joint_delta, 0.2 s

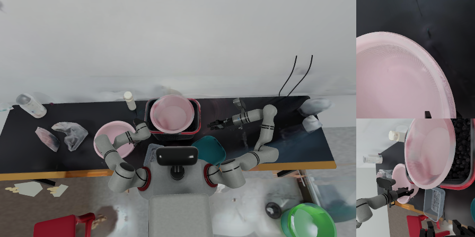R joints 27 75 -65 -72 -71 -114 201, 297 -205 356, 3 83 -56, -2 -56 -83, 35. L joints -43 -89 132 97 136 102 -225, 306 293 103, 11 35 -93, -26 -89 -37, 37. Camera -191 9 1435, 45 -2 -89, -4 -100 0

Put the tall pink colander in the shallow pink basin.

R500500500500500500500501 L504496505492505490503501
